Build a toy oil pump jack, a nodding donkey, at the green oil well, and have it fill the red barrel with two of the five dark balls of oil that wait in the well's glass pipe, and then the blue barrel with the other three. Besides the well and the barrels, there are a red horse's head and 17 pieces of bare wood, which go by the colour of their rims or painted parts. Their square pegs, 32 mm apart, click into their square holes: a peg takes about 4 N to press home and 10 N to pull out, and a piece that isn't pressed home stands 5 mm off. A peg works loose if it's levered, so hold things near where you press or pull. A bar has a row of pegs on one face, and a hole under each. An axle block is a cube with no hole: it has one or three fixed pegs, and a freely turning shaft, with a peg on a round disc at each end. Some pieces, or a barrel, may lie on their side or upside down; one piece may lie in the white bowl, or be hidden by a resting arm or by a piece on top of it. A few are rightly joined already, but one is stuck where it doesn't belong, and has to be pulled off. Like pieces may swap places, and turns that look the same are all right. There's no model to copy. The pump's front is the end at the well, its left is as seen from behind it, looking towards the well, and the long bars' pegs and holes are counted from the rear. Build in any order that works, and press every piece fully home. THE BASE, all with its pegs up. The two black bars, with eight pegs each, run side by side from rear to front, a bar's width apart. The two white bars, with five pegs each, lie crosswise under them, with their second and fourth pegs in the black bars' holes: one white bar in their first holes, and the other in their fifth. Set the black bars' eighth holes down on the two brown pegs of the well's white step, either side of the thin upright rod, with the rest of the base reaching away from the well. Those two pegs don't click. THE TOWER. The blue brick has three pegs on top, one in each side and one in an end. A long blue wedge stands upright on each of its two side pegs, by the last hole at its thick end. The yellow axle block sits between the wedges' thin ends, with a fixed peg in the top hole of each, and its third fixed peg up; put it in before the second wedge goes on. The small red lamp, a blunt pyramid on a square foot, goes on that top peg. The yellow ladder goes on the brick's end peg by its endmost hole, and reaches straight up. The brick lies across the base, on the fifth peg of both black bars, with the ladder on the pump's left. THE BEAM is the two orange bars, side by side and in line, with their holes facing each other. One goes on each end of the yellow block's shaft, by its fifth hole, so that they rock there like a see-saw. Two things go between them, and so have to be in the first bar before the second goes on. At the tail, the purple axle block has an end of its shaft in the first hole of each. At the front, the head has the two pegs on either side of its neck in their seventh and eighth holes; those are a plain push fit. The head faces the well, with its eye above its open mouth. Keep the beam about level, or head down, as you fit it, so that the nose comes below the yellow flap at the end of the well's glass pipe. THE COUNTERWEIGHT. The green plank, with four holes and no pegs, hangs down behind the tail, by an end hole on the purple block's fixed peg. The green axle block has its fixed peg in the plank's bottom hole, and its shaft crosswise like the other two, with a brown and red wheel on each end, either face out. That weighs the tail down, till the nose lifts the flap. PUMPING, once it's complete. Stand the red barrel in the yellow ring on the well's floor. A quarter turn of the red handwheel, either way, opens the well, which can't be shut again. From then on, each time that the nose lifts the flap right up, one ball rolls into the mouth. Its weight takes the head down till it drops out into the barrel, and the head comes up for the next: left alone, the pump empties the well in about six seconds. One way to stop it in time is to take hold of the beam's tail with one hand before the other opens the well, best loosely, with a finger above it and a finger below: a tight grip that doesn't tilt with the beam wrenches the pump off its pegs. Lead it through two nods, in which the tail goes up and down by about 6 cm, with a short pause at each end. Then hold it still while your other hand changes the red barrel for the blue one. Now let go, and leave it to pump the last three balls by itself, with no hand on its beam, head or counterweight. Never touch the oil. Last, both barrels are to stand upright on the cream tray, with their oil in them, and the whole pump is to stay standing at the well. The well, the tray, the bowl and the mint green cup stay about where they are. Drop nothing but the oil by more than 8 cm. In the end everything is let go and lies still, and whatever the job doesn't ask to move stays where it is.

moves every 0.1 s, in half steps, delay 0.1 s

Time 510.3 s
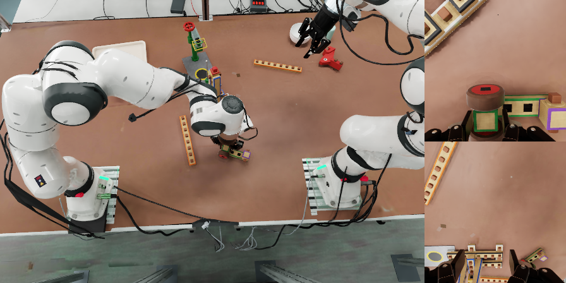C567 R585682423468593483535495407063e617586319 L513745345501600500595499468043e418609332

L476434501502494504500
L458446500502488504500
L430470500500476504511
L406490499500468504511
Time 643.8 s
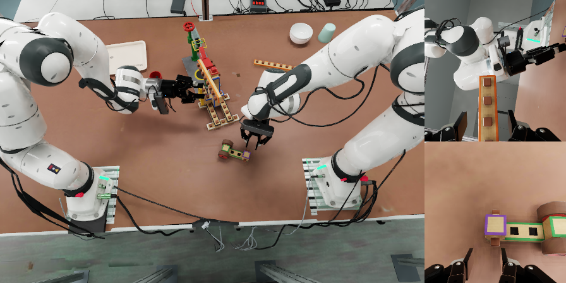C567 R541745346486588454405501531040e608591340 L490700389599491486506598483057e390602348

R476526493498504504500
R476524495498504504500
R478522495498504504500
R478522495496504504500
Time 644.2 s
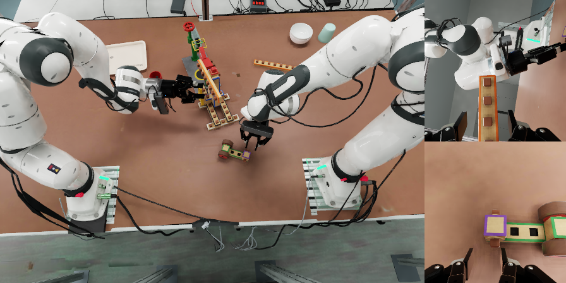C567 R540746345486588454405501531040e607591341 L490700389599491486506598483057e390602348

R478522495496504504500
R480520493496504504500
R484516493
R490510495
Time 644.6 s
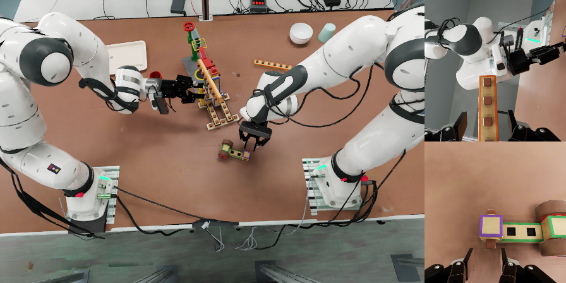C567 R539748345484588454406500533040e606592343 L490700389599491486506598483057e390602348

R494504500
hold
R502496504
R504494504
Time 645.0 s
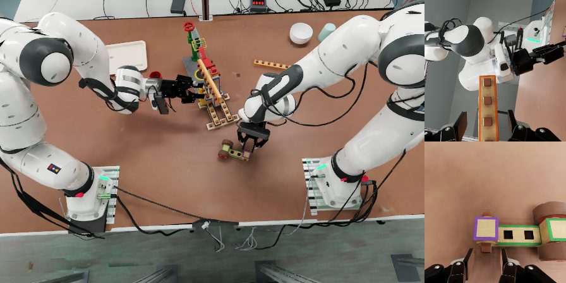C567 R537749344483587453406500533040e605594346 L490700389599491486506598483057e390602348

R506496502
R506496502
R506496502
R506496502
R506496502
R506496502
R506496502500500500461
R506496502500500500461
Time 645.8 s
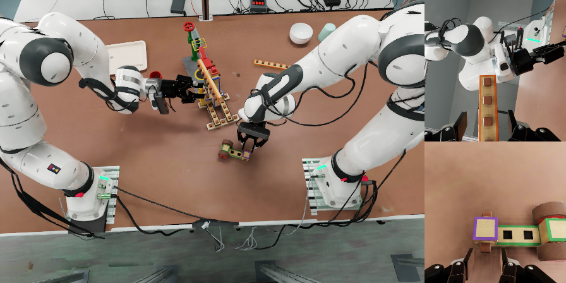C567 R537749344483587453405499533039e605594346 L490700389599491486506598483057e390602348

R506496502500500500462
R506496500500500500477
R506496500500500500488
R506496498500500500488
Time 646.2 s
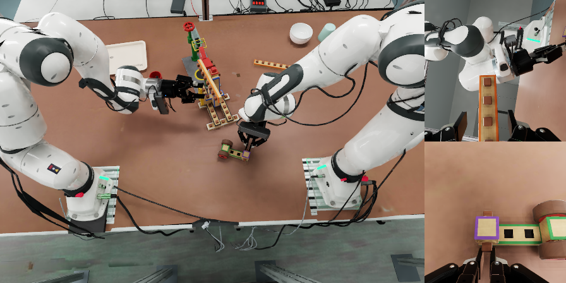C567 R537749345483587453406499533013e605594346 L490700389599491486506598483057e390602348

R504496498500500498488
R502496498
R500498496
hold
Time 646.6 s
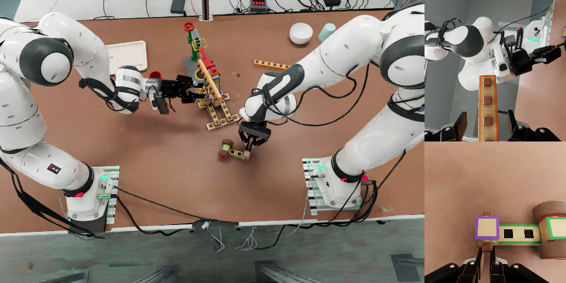C567 R538749345483587454406499533013e605593345 L490700389599491486506598483057e390602348

hold
hold
hold
hold
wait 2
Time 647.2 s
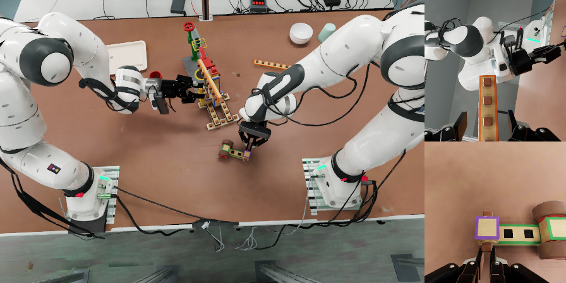C567 R538749345483587453406500533013e605593345 L490700389599491486506598483057e390602348

hold
R498492502
R496484502
R490464503
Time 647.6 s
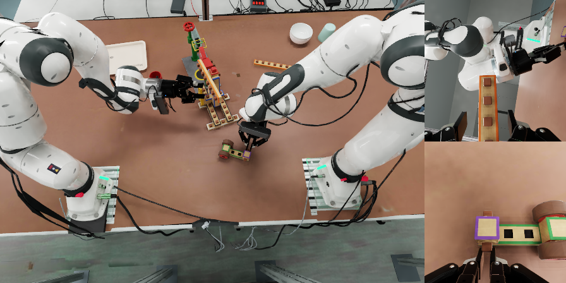C567 R538748344483587453406500533013e606593345 L490700389599491486506598483057e390602348

R486446505
R479432509
R475426513
R469428514
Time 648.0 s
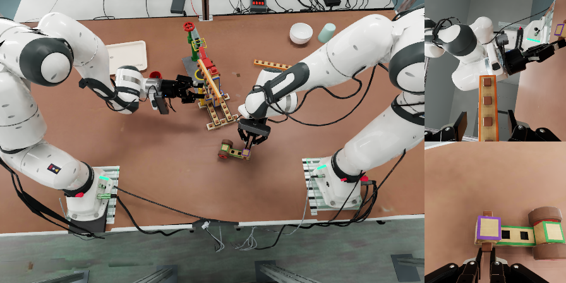C567 R536742345484586452406501533013e608591340 L490700389599491486506598483057e390602348

R463434518
R457440520
R451444519
R447450521
